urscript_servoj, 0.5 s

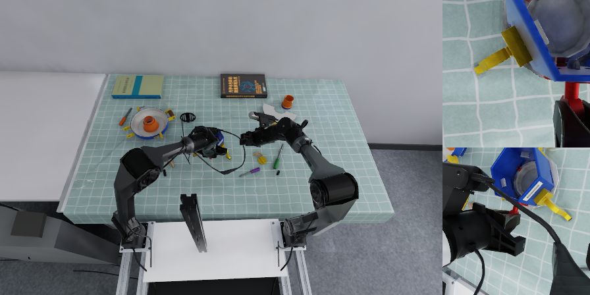R joints 12 86 -59 40 49 -15, 311 -118 185, 26 55 -80, 20 -84 -51, 21. L joints -49 111 -79 13 51 -50, 315 19 76, 25 -5 -97, -9 -100 3, 10. Camera -194 -8 968, 52 -2 -85, -1 -100 2
servoj([0.2137, 1.5001, -1.0284, 0.6968, 0.8571, -0.2685]) # right
rq_move(201) # right
servoj([-0.8568, 1.9350, -1.3870, 0.2222, 0.8869, -0.8647]) # left
rq_move(230) # left

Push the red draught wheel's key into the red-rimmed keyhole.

servoj([-0.7250, 1.8282, -1.1776, -0.1434, 0.5965, -0.5440]) # left
rq_move(255) # left
